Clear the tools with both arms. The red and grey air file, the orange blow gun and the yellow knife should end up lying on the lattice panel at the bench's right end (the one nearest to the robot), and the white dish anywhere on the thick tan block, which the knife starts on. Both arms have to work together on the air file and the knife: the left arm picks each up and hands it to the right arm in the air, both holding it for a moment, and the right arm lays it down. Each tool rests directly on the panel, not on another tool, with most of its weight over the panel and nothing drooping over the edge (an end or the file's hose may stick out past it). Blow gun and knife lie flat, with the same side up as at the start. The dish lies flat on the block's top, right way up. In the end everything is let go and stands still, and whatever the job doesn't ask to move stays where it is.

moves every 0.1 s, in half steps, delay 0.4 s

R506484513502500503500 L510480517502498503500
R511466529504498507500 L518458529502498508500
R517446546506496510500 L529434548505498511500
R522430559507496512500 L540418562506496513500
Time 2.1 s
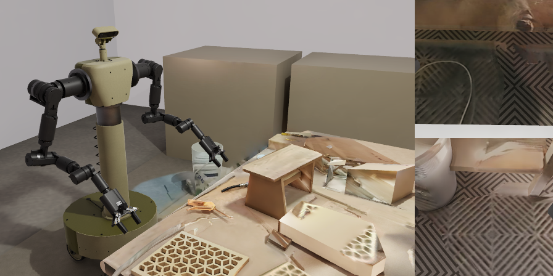C520 R419756633562570464449500414078e304695701 L527752808564568464448503415080e417694883 E500536

R525422564508496514500 L544412567506494513500
R525418567509496515500 L545408569507496515500
R524420570509496515500 L545406566507496515500
R526422569509496515500 L543406570507496515500
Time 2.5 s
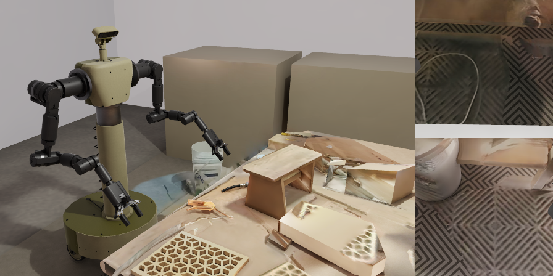C520 R421748640558575467451499413078e310695703 L532742817560573467450502413079e426692887 E500536

R526422569509496515500 L544406567506496513500
R528416568508496514500 L546406570506494513500
R528418568508496514500 L545406569507496515500
R528418568509496515500e595444475 L545404569507496515500e586420499
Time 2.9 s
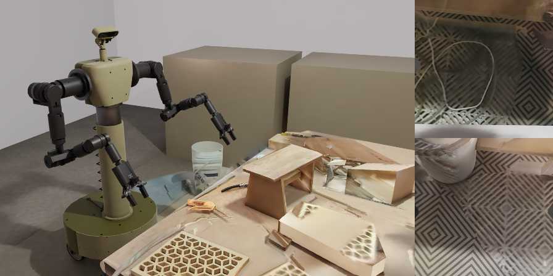C520 R426731655549583474454499411078e328692704 L541722833553581474454501411079e446683893 E500536

R529416569509496515500e592434469 L546404570506494513500e577414499
R529414567507494515500 L544404567506494513500
R529418562507496512500 L544406567506496513500
R526424561507496512500 L544406564506494513500
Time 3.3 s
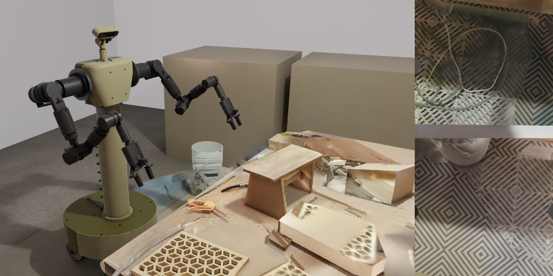C520 R431713670539590480457499410078e349683704 L550703849544587480458501409079e465668896 E500536

R517446546506496510500e547442481 L532432548504496510500
R512464530504498507500e527460472 L522452531501498506500
R507482512 L509476515
R503496505 L501492502
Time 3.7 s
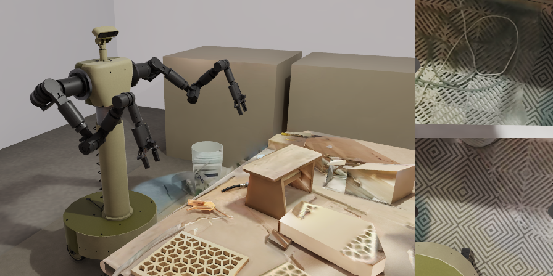C520 R437697683529595487460499408078e367668702 L560683864536592486462501408079e479649897 E500536

hold
hold
hold
B505499501
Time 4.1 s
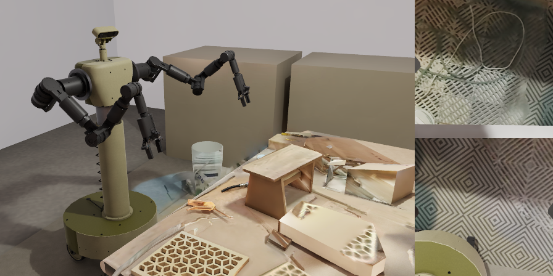C520 R439690689525596489461499408078e374660699 L564674870533594488464501407079e485637897 E500536

B510497501
B514495501
B517494501
B518494501
B518494501
B518494501
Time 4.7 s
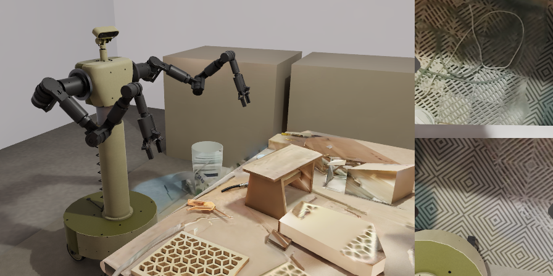C520 R440690689525596489461500408078e374660699 L565674869533594488464501407079e485637896 E500536

B518493501
B518493501
B518493501
B518493501
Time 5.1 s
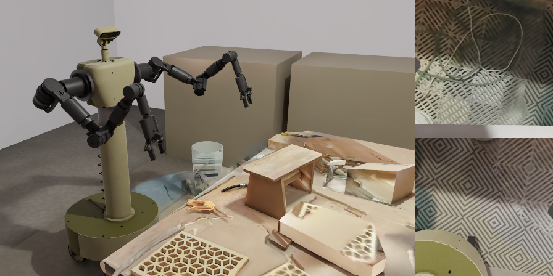C520 R443690685525596489461500408078e377660695 L568674866533594488464501407079e488637893 E500536

B518494501
B518494501
B518494501
B518494501
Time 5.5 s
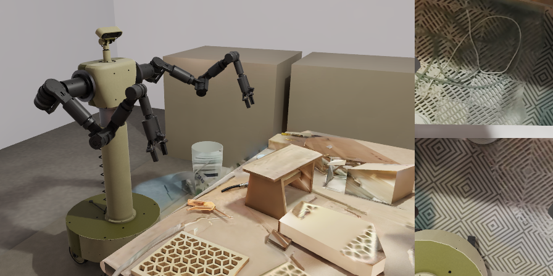C520 R446690681525596489461500408078e381660691 L571674862533594488464501407079e491637889 E500536

B518493501
B518493501
B517493501
B517493501
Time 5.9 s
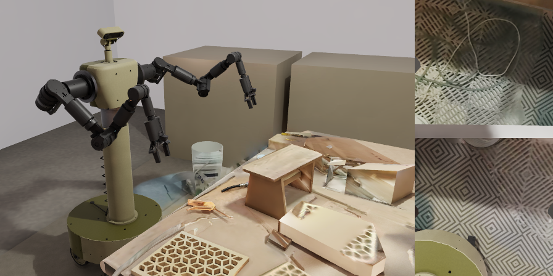C520 R449690678525596489461500408078e384660688 L573674859533594488464501407079e494637886 E500536

B517494501
B518494501
B518494501
B518494501
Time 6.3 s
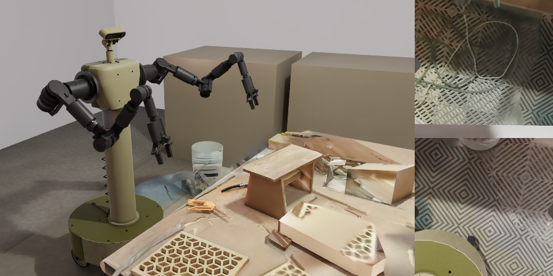C520 R453690674525596489461500408078e387660684 L577674855533594488464501407079e497637882 E500536

B518493501
B518493500
B518493501
B518493501
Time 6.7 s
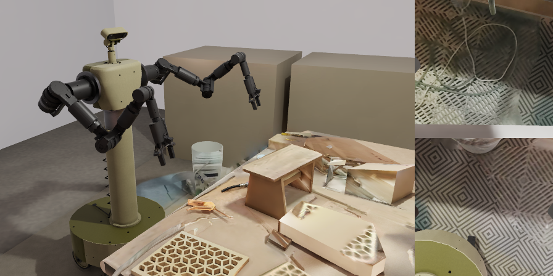C520 R456690670525596489462500408078e391660680 L580674852533594488464501407079e500637878 E500536

B518494501
B518494501
B518494501
B518494501
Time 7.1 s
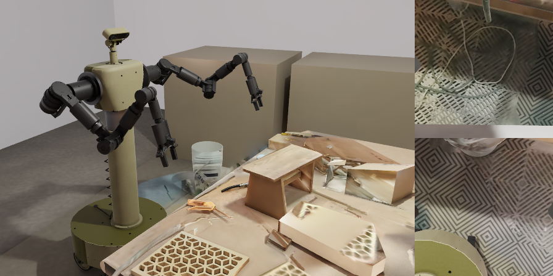C520 R460690666525596489462500408078e394660676 L583674848533594488464501407079e503637875 E500536

B518493501
B518493501
B518493501
B518493501
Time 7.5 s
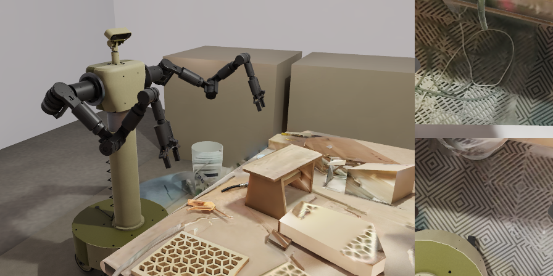C520 R463690663525596489462500408078e397660673 L586674845533594488464501407079e507637871 E500536

B518494501
B518494501
B518494501
B518493501
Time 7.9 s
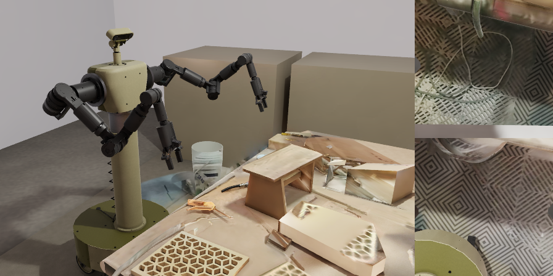C520 R466690659525596489462500408078e401660669 L589674841533594488464501407079e510637867 E500536

B518493501
B518493501
B518494501
B517494501
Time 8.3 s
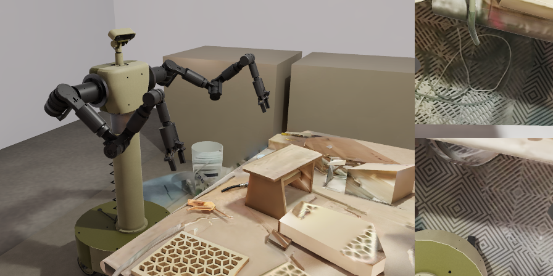C520 R470690655525596489462500407078e404660665 L592674838533594488465501406079e513637864 E500536

B517494501
B517493501
B518493501
B518493501
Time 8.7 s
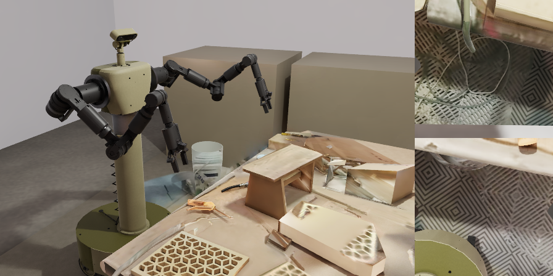C520 R473690652525596489462500407078e407660661 L595674834533594488465501406079e516637860 E500536

B518494501
B518494501
B518494501
B518493501
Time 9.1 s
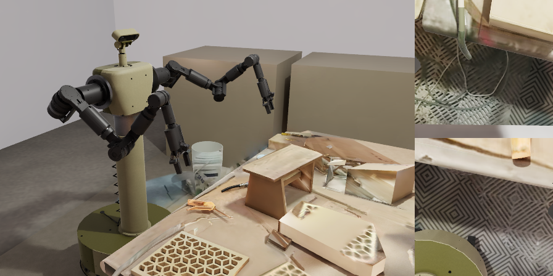C520 R476690648525596489462500407078e411660658 L598674831533594488465501406079e519637856 E500536

B518493501
B518493501
B518494501
B518494501
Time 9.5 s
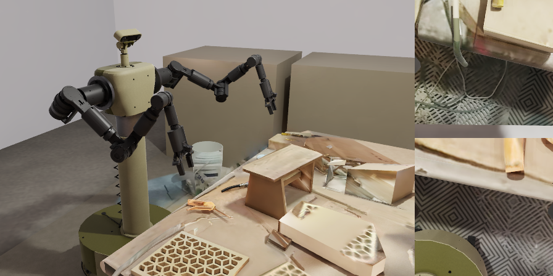C520 R480690645525596489462500407078e414660654 L602674827533594488465501406079e522637853 E500536

B518494501
B518493501
B518493501
B518493501
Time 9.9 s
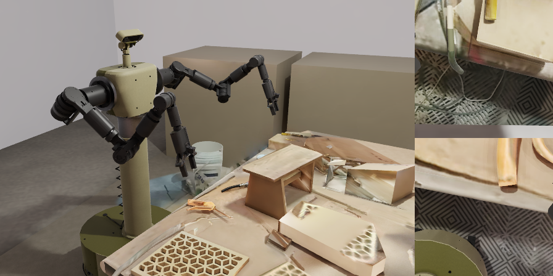C520 R483690641525596489463500407078e417660650 L605674824533594488465501406079e525637849 E500536

B518493500
B518494501
B518494501
B518494501
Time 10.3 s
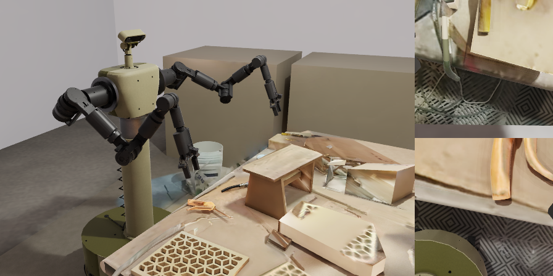C520 R486690638525596489463500407078e420660647 L608674821533594489465501406079e528637846 E500536

B518494501
B517493501
B517493501
B517493501
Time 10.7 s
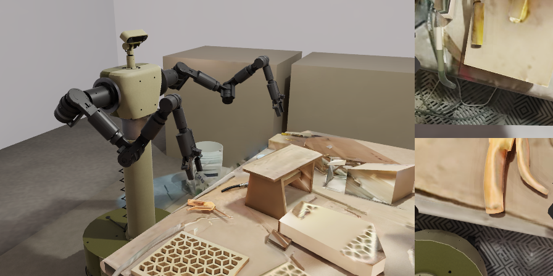C520 R490690633525596490463500407078e424660642 L611674817533594489465501406079e531637842 E500536

B518493501
B518494501
B518494501
B518494501
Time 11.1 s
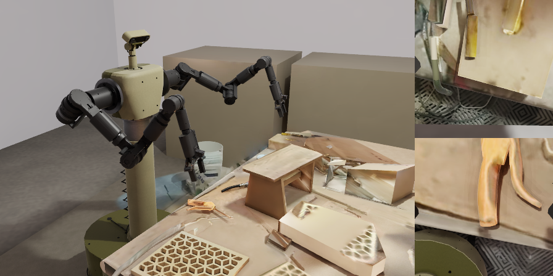C520 R493690630525596490463500407078e427660639 L614674813533594489465501406079e534637838 E500536

B518494501
B518493501
B518493501
B518493501
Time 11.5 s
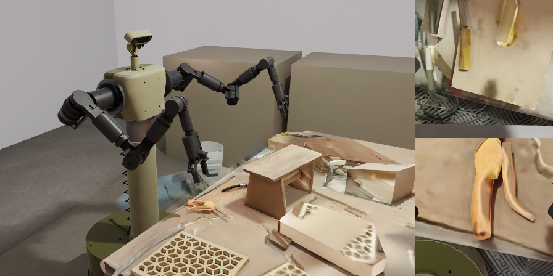C520 R497690626525596490463500407078e431660635 L617674810533594489466501406079e537637835 E500536

B518493501
B518494501
B518494501
B518494501
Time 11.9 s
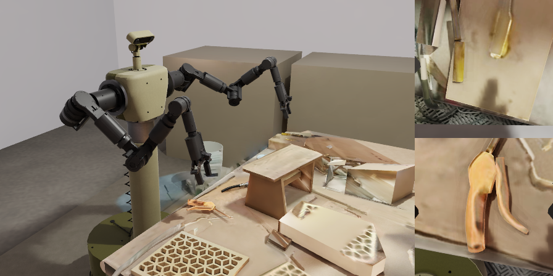C520 R500690623525596490463500407078e434660631 L620674806533594489466501406079e541637831 E500536

B518493501
B518493501
B518493501
B513495500
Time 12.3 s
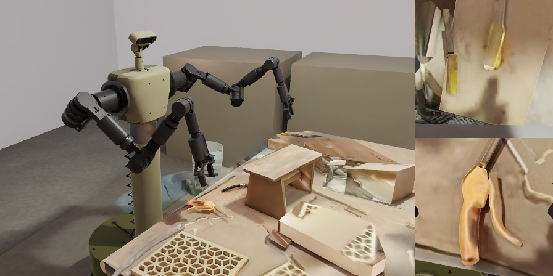C520 R503690619525596490463500407078e437660628 L624674803533594489466501406079e544637828 E500536

B508497500
hold
hold
hold
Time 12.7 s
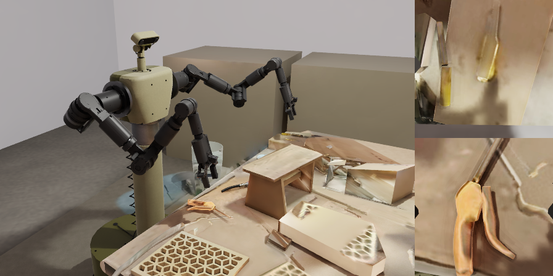C520 R507690615525596490463500407078e441660624 L627674799533594489466501406079e547637824 E500536

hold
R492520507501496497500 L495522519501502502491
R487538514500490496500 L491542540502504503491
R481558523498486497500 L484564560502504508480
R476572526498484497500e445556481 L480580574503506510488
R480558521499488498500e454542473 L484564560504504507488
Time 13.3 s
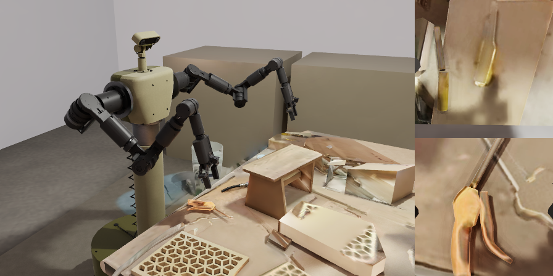C520 R508690615526596490464500407078e441661623 L627675798533594489465501406079e547637824 E500536

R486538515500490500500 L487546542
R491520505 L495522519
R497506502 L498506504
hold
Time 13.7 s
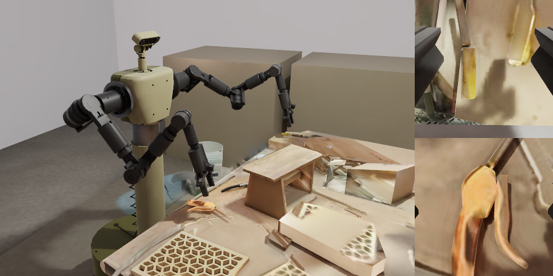C520 R503703620529595492473500404078e432670622 L624689811527596490461501408056e543642830 E500536

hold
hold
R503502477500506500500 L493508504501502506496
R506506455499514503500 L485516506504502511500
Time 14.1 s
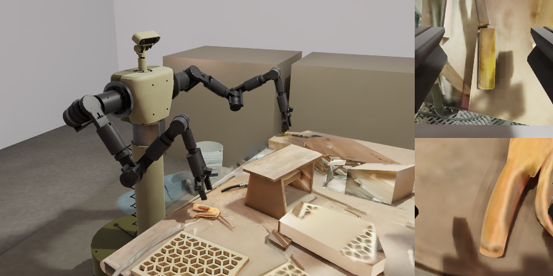C520 R502706621530595493476501403078e429673620 L623693815526596490461501408052e541644832 E500536

R509518444500518504500 L480520509505498513490
R513528442503518505500 L478524510506498515493
R511534463502510503500e494500478 L483524507504500511493
R511536487e487508485 L490520503504500507500
R507534496 L496520500
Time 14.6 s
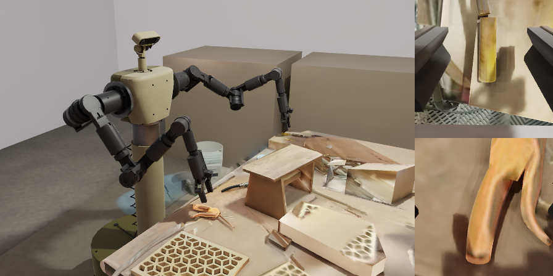C520 R503708615528596492471500404078e429673619 L621695816521597492461501408047e542642832 E500536

R508528498 L500520500
R506526499 L501520502
R505524497 L502518499
R503514498500500500460 L502510499500500500462
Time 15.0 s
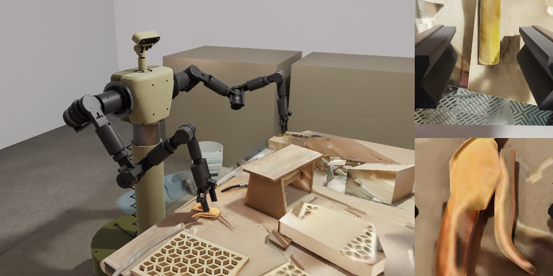C520 R506714608526596491464501407078e428673616 L618700818514599495461501408039e543641831 E500536

R500504500500500500460 L500502500500500500462
R500500500500500500460 L500500500500500500474
R500500500500500500460 L500500500500500500485
R500500500500500500460 L500500500500500500485
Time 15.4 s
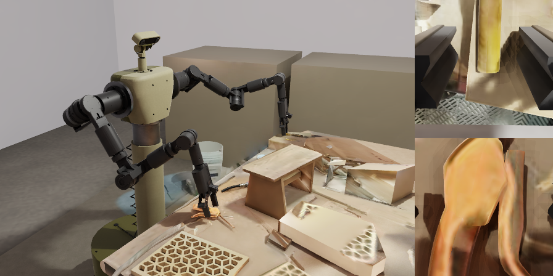C520 R507719608526596491464501407073e427675616 L618703818514599496461501408033e543642830 E500536

R500500500500500500460 L500500500500500500485
hold
hold
hold
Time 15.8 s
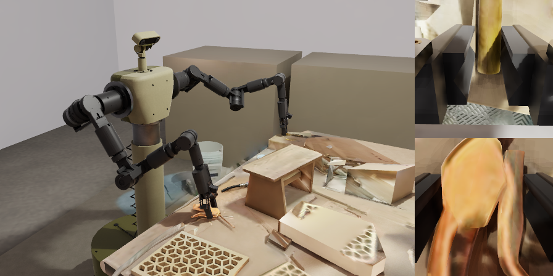C520 R507720608526596491464501407050e427674616 L618703818514599496461501408017e543642830 E500536

hold
R501470495 L498482501
R504442491 L497464499
R493426460 L491444484500504500490
R481418430 L486430471500508500490
R469448402499504498490 L481452444500518500490
R458480386 L476476419499528498490
R454492379500504500490 L474490411497530499490
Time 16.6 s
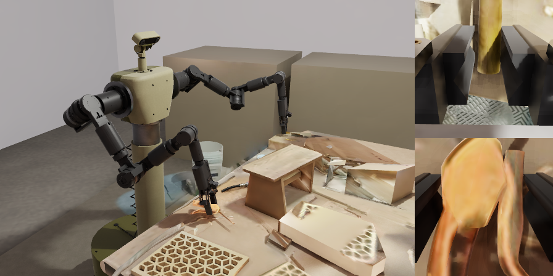C520 R507712606525596491465501406050e429672613 L617699817513599496461501408017e543641830 E500536

R452494380500506500490 L474496411498530501490
R453494382 L474496409500532500490
R453494382500504500490 L474496409500532500490
R452494380 L474498409500530500490
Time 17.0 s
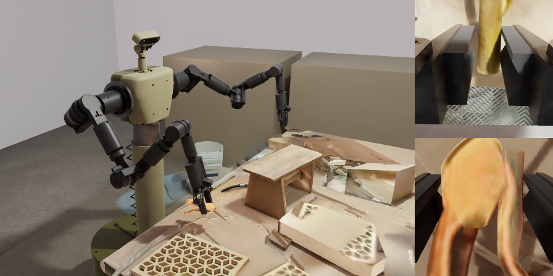C520 R500702585526596490464501407050e429668600 L613689805513599493448501415017e545640827 E500536

R454494379500504500490 L474496409499530498490
R453494382500506500490 L472496410499532498490
R453492382 L472496410500532500490
R459504392500504500490 L470496411498530501490
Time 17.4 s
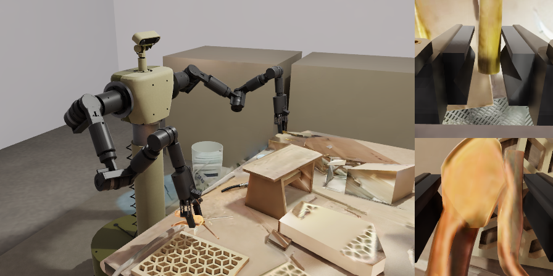C520 R490701559526596490461501408050e421666586 L607689786511599491429501429017e547642820 E500536

R466516404 L467496410498530501490
R479536431 L462496413500530500490
R489554453 L459496415499528498490
R496550468 L457498416499528498490
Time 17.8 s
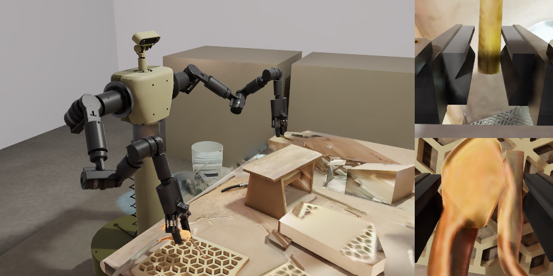C520 R480701534525596490459501409050e414661574 L601688767509599488415501448017e549643810 E500536

R495546480 L453498418500530500490
R499536489 L450496420500528500490
R499526498 L448496421500528500490
R501514502500500500521 L445498423500528500490
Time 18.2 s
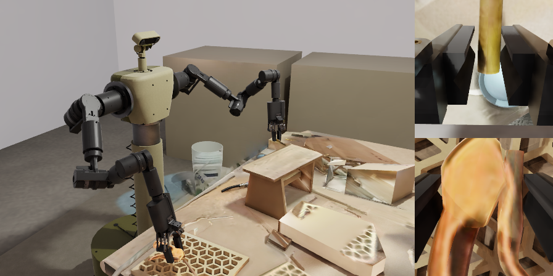C520 R476709520525596489458501409050e409660570 L593688748506599486405501468017e550643800 E500536

R501504502500500500521 L441496425500526500490
R500500500500500500520 L438496427500526500490
R500500500500500500509 L437498430500524500490
R500474500 L433498432500524500490
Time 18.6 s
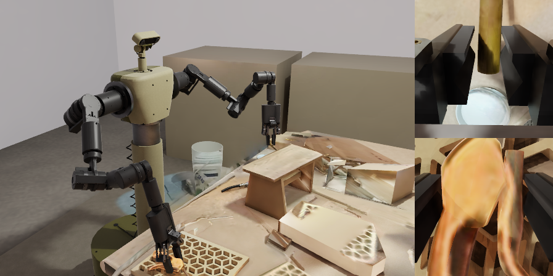C520 R475715517525596489457500409050e408662571 L582687730503599485401501489017e549643789 E500536

R500446500 L431498436500524500490
R508426530500492500500 L431498436500524500490
R516416560500484500500 L431498436500524500490
R525436587499476498500 L429496437500522500490
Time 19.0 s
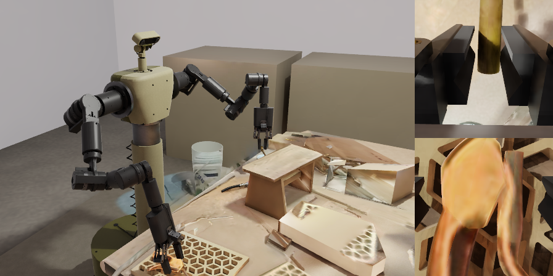C520 R475716517525596489457500410069e408662571 L571687717500599485400501506017e548643779 E500536

R528460606499470498500 L429496437500522500490
R531468614499468498500 L429498437500524500490
R529468615501468497500 L428498435500524500490
R528466613501468497500 L429496437500524500490
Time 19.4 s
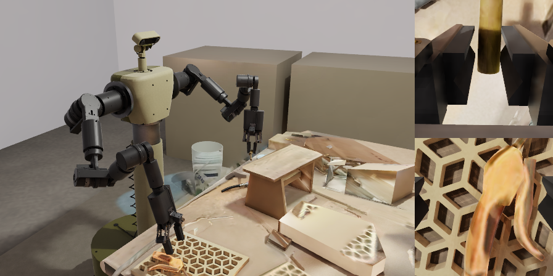C520 R476701523525596490463500407069e410657569 L556686703497599485403501524017e544643768 E500536

R530466612500468500500 L429496437500524500490
R531466614500466500500 L437498442500520500490
R529468615501466497500 L443498449502518499490
R529470615501466497500 L459498464500514500490
